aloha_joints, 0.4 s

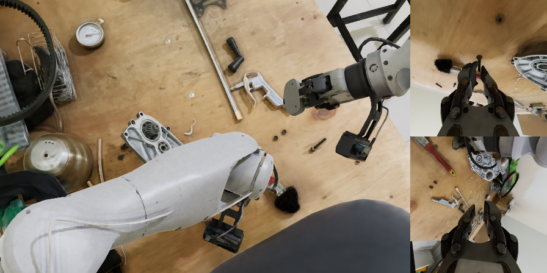R joints 9 -4 -19 -112 -125 -13 -40, 375 -227 220, 27 73 -63, 22 60 77, 19. L joints -4 -99 32 -79 152 -29 46, 298 -94 52, -3 -7 -100, 75 66 -7, 4. Camera 194 28 1017, 23 -11 -97, -44 -90 0
[-0.072, -1.722, 0.556, -1.372, 2.648, -0.514, 0.804, 0.04, 0.153, -0.070, -0.339, -1.956, -2.174, -0.225, -0.701, 0.15]

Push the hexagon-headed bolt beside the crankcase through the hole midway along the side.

[-0.110, -1.565, 0.478, -1.439, 2.628, -0.371, 0.771, 0.00, 0.130, 0.003, -0.360, -2.167, -2.179, -0.289, -0.571, 0.16]
